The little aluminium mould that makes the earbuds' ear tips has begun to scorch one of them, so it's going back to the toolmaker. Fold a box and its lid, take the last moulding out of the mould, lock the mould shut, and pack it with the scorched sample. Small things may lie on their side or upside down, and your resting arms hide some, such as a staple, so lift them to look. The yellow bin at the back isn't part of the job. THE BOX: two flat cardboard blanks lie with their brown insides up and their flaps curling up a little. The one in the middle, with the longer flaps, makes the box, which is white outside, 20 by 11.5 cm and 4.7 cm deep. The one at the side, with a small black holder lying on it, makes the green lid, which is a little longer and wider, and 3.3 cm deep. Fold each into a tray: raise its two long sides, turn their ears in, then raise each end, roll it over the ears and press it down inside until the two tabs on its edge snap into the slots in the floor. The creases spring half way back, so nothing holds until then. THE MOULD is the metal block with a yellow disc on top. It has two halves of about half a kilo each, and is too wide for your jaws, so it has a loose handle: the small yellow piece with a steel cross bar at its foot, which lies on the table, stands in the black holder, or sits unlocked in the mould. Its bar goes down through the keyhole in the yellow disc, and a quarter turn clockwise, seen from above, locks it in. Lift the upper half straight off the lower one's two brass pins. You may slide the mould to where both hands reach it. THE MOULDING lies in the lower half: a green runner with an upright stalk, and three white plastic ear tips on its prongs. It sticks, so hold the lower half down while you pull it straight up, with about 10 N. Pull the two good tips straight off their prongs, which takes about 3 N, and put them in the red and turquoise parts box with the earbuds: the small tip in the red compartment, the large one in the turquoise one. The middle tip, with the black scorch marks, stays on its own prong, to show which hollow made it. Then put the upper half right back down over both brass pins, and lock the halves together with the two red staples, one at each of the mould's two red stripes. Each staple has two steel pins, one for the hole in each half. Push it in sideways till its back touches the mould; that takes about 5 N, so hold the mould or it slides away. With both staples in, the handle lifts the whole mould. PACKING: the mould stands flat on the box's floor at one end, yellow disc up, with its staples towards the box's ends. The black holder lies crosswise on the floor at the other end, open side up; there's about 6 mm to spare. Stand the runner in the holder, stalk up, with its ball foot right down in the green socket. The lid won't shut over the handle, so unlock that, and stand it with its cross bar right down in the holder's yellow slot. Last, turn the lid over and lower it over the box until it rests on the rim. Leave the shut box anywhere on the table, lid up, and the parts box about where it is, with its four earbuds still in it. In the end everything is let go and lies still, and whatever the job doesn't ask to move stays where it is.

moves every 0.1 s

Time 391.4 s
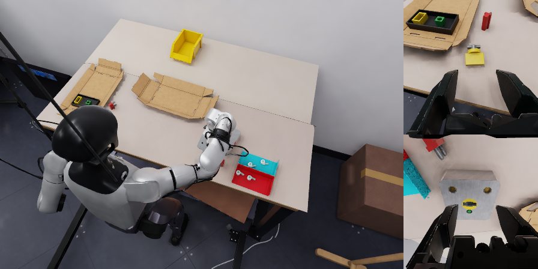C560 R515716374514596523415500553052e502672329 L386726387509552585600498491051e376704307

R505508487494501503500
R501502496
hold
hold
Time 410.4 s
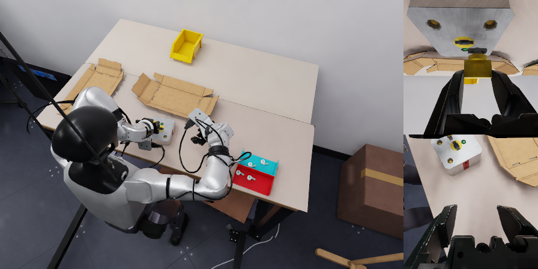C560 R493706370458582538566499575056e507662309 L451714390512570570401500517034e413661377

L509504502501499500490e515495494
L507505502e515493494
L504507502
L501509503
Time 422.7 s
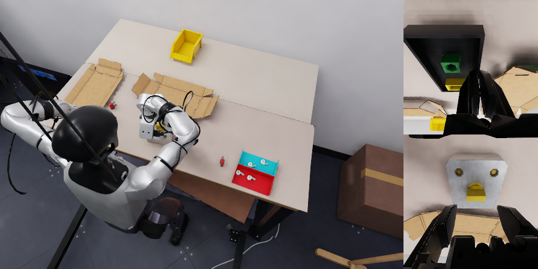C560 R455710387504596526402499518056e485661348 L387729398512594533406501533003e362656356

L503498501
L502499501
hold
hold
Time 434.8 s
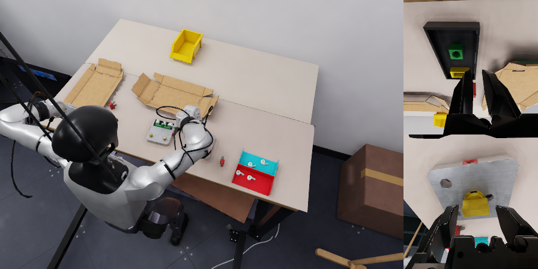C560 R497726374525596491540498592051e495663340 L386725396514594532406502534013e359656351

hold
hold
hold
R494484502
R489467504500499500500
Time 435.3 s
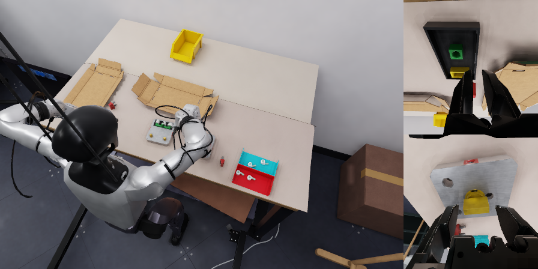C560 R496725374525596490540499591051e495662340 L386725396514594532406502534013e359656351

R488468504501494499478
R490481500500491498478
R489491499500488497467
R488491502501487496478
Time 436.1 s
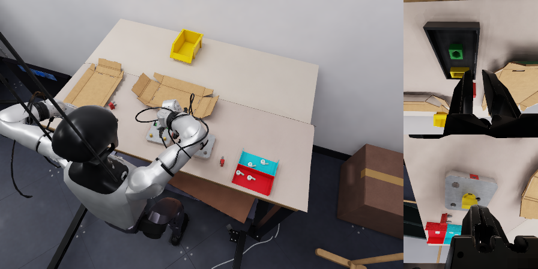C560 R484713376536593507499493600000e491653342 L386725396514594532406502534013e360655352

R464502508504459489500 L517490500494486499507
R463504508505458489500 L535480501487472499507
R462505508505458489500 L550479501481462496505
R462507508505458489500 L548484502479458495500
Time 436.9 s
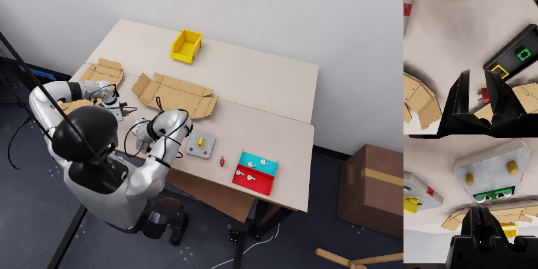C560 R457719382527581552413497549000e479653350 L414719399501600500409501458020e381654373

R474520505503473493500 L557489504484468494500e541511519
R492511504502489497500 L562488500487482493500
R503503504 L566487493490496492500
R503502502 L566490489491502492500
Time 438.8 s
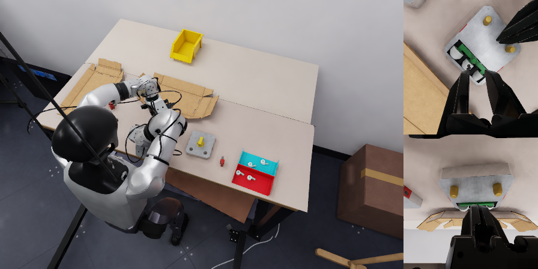C560 R453723383520579558406499534000e475656352 L454719396512596477416498447020e413666377

R500516499
R500518500
R501514498
R501511497
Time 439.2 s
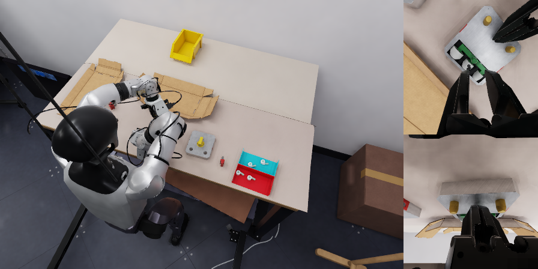C560 R453728382521579558406499534000e474660353 L454719396512596477416498447020e413666377

R500509495
R500507494
R500510492
R500512489496499499500
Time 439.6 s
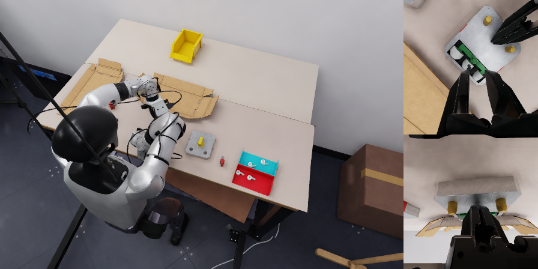C560 R453729383521577561407497536000e473662353 L454719396512596477416498447020e413666377

R501514488496499499500
R500516486496499500500
R499516486495498500500
R499515485494498499500
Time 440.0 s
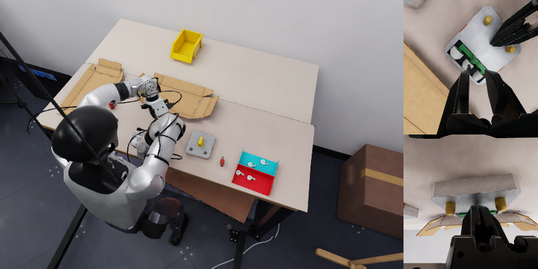C560 R453729384521574564407495536000e473663353 L454719396512596477416498447020e413666377

R499515484492498499500
R500515484492498499500
R499515484492498499500
R499515484492498499500
R499515484492498499500
R499515484492498499500
R499515484492498499500
R500515484492498499500 L502506498500501500500
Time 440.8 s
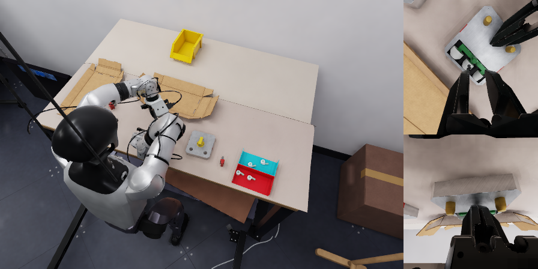C560 R453729384521574564407495536000e473663353 L454719396512596477416498447020e413666377

R500515484492498499500 L503511496500502500500
R499515484492498499500 L503514496
R499515484492498499500 L500514497
R499515484492498499500 L500512498500501500500
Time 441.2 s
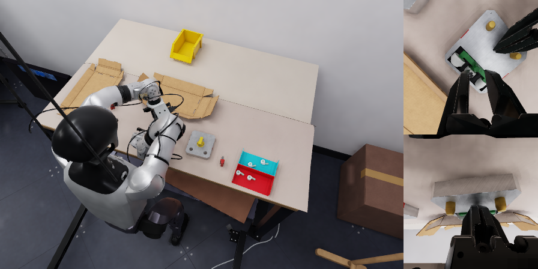C560 R453729384521574564407495536000e473663353 L456723394513596476415498448020e415668377

R500515484492498499500 L499511499
R500515484492498499500 L499508499
R499515484492498499500 L498508499
R499515484492498499500 L498509499
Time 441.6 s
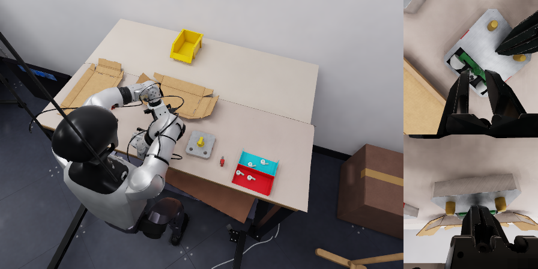C560 R453729384521574564407495536000e473663353 L457725394514596476415499448020e415669377

R499515484492498499500 L498511498
R500515484492498499500 L498508499
R499515484492498499500 L498505500500500501479
R499515484492498499500 L498503500500500501479
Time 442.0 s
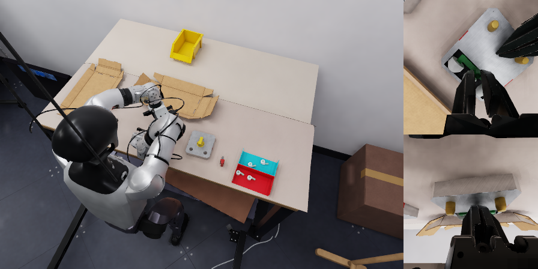C560 R453729384521574564407495536000e473663353 L457727393513596475414499448009e415670377

R499515484492498499500 L498503500500500501491
R499515484492498499500 L498503500500500501492
R500515484492498499500 L498503500500500501492
R500515484492498499500 L498503500500500501492
R499515484492498499500 L498503500
R499515484492498499500 L498503500
R499515484492498499500 L498503500
R500515484492498499500 L499503500
R499515484492498499500 L498503500
R499515484492498499500 L499503500
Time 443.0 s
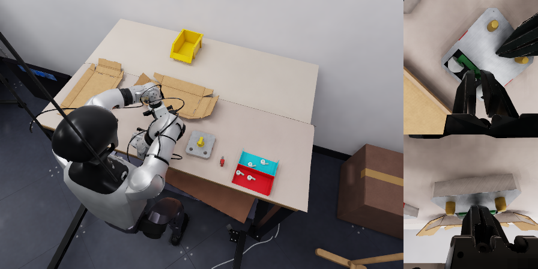C560 R453729384521574564407495536000e473663353 L457727393513596475414498449008e415670377

R499515484492498499500 L499503500
R500515484492498499500 L498503500
R500515484492498499500 L499499500
R499515484492498499500 L500496501
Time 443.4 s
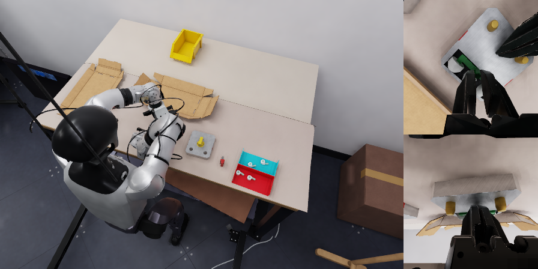C560 R453729384521574564407495536000e473663353 L457727393513596475414498449008e415670377

R499515484492498499500 L500493501
R499515484492498499500 L501490502
R499515484492498499500 L500482501
R499515484492498499500 L498474501
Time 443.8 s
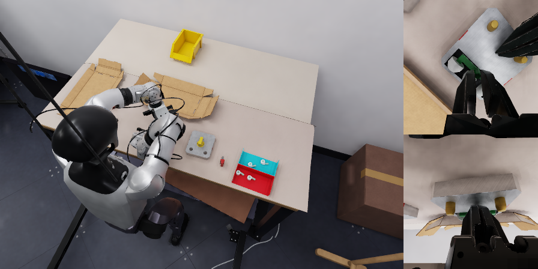C560 R453729384520574564407494536000e473663353 L456725393512596476414498448008e415669377

R500515484492498499500 L499476500
R500515484492498499500 L501488499
R500515483492498499500 L502496497
R500515483492498499500 L502496498
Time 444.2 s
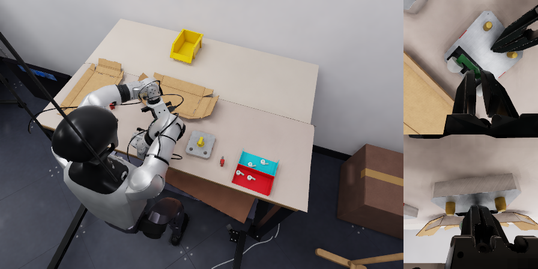C560 R453729384520574564407494536000e473663353 L456721394511597477414498448008e414666377

R500515483492498499500 L502497498
R500515484492498498500 L502496498
R500515483491498498500 L501497500
R500515484492498499500 L501498500
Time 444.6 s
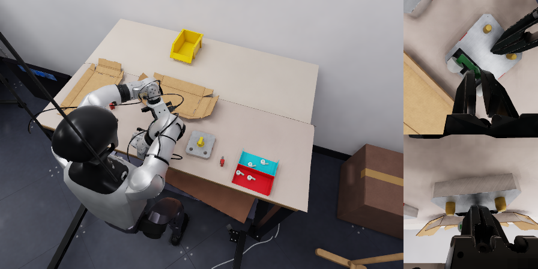C560 R453729384520574564407494536000e473663353 L456720393512596476414498449008e414666377

R500515484492498499500
R500515484492498499500
R500515483492498498500
R500515483491498498500
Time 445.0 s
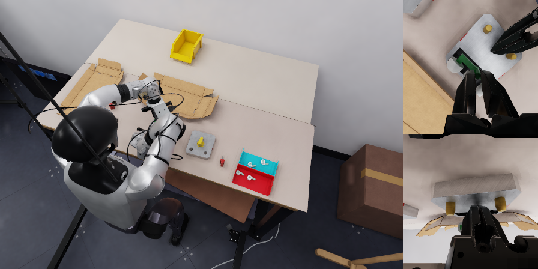C560 R453729384520574564407494536000e473663353 L456720393512596476414498448008e414666377

R499505490492498499500 L498497502
R498495496491498499500 L496495504
R502483490492499498500 L494493506
R505471487496499499500 L494492507
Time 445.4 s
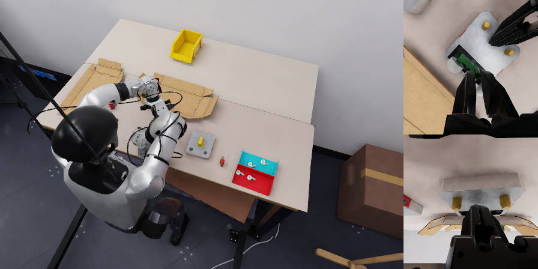C560 R455726383522578559407500536000e476659352 L455719395512596476414498449008e413665377

R518473479 L492490507
R531486470497498501500 L491490507
R540494467498498501500 L489488507
R541495467498497500500 L488487505
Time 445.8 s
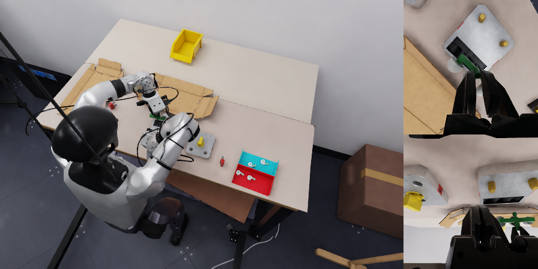C560 R468719375522578559407499537000e486650344 L451715397512596476415498448008e410663378

R530487477497498505514e537483458 L493488502507512492492
R520479487494499510508e533479450 L498490498514523485492
R512474495492500513511 L503493494520532480492
R507473498492499514505 L505494491521534479492
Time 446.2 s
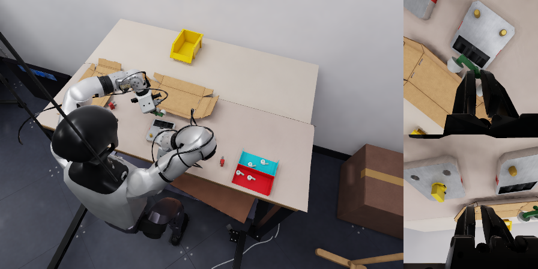C560 R477711372515582556409490539011e497643328 L450710398526596488407521470008e401659379

R511474499492501515511 L506494491521535479492
R512474499492502515507 L507493491521535479492
R507473504492502516508 L508493490520535478492
R503472509492503517505e501499495 L506494490520535478492
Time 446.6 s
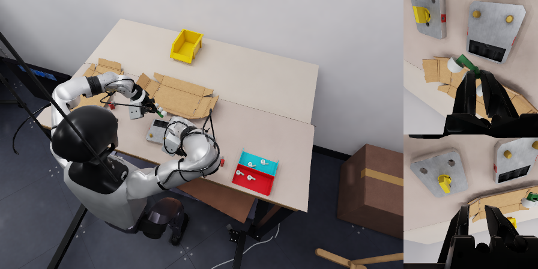C560 R482702373503588548413478544022e499640318 L452707396548588497414548516008e392658378

R498471515493503518506e498499506 L506494491521535478492
R494469519494503519500 L506494491521534479492
R488472523495503518500 L510494489521534479492
R483476525496504517500 L513492486521534478492
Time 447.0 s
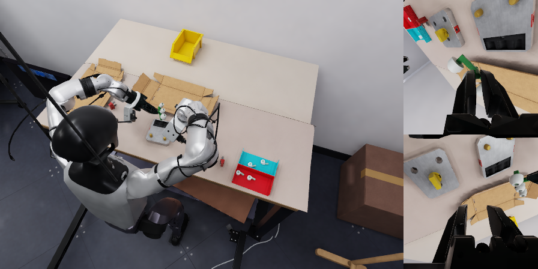C560 R481694379488591540420467550027e497639322 L455705393568573493443558558008e387661377

R479483523497503513500 L517493483522534477492
R479486521499503511500 L520494483522533477492
R478493518500502507500 L522494482523533476492
R477497516501501504500 L523494481522533476492
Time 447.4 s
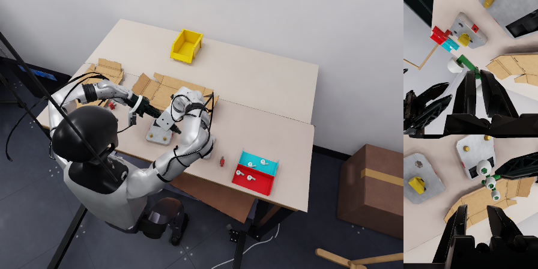C560 R476691384481591538425462553027e494639329 L461703388579558483480552583008e386664377

R484497511 L515496487515522484492
R491496506 L507497494508511492492
R494496503 L501499499503503497492
R494496502 L501500498
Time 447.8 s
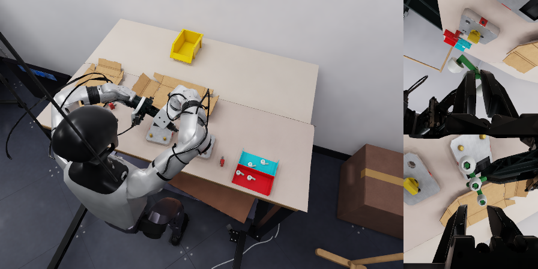C560 R473692386481590538425462554027e492639331 L464702385583550474502542591008e388667378

R494496502 L501501498
R494496502 L500501498
R495497501
R497498501 L501499498
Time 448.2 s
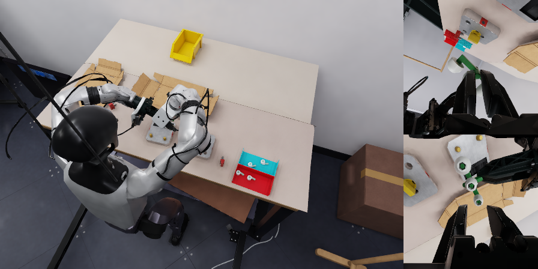C560 R472691387480590539426460554027e492639331 L464702385583550474503542591008e388667378

hold
hold
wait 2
R498505504500499501500
R497509507
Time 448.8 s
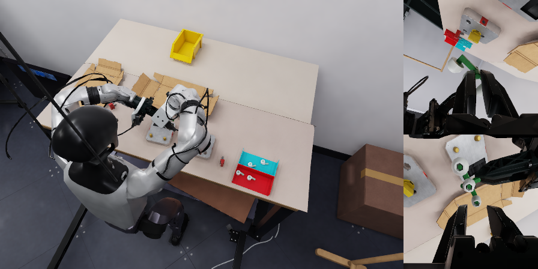C560 R471692387478590539426459553027e492639331 L464702385583549474503542591008e388667378

R498511508
R501510507500500500500
R501509506
R501508505
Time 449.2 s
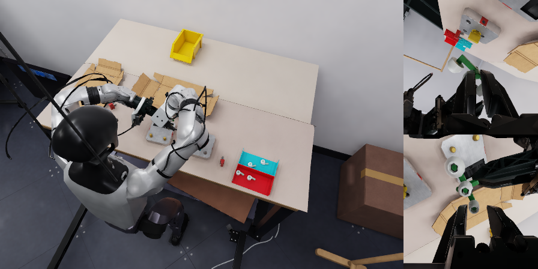C560 R469695389477590538425459552027e491641335 L464702385583549474503542591008e388667378

R501508504
R502509504
R502508504
R503505503501501500488
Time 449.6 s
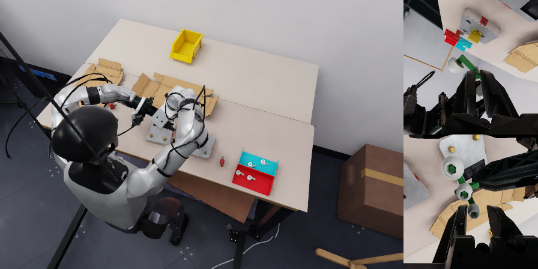C560 R469697390477590538425459552025e491642336 L465702385583549474503542591008e388667378

R503503502501501500488
R502501501501501500493
hold
hold
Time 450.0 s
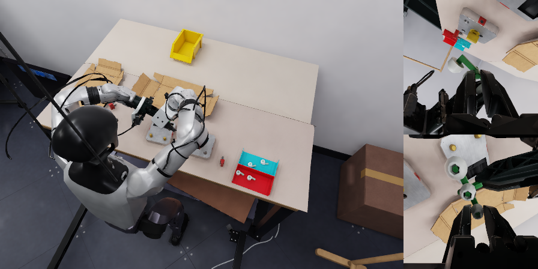C560 R469698390478590538425459553016e491642336 L464702385583550475503541591008e388667378

hold
R500500501500500501490
R500500500500500501490
R500500500500500501492
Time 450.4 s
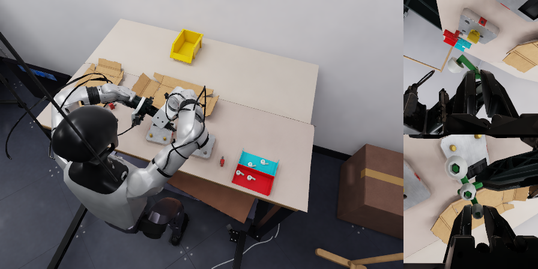C560 R469698390478590538425459552015e491642336 L464702385583550475503541591008e388667378

R500500501500500500492
R500500501500500500492
hold
hold
hold
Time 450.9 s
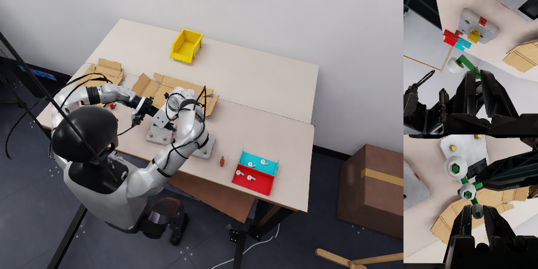C560 R469698390477590538425459552015e491642336 L464702385583550475503541591008e388667378

hold
R501497499
R502494498
R503491497
R503489496
R504483494 L499502501
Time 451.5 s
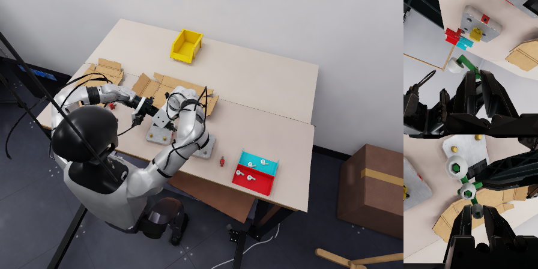C560 R470696389477590537426459553015e491642335 L465701384584548474505541591008e388667378

R504478493 L498503502
R503483494 L497505502500499503492
R501493495 L498502502
R501501495 L501497504
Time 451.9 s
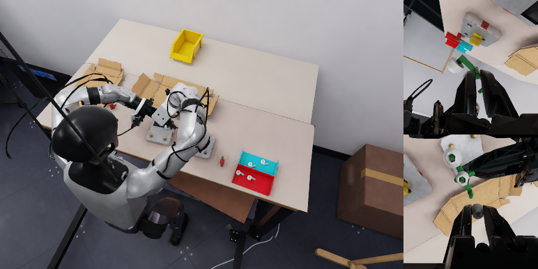C560 R471691389477589540427457553015e492640333 L464703384582551473504543590008e388667378

R501501496 L501497503
R500501496 L501497503
R501501496 L501497503
R500501497 L500498502
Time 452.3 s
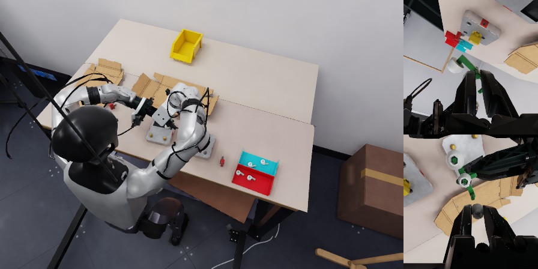C560 R471691389477589539426458553015e492640332 L464702384582550473504542591008e388667378

R500501497
R500501498
hold
hold
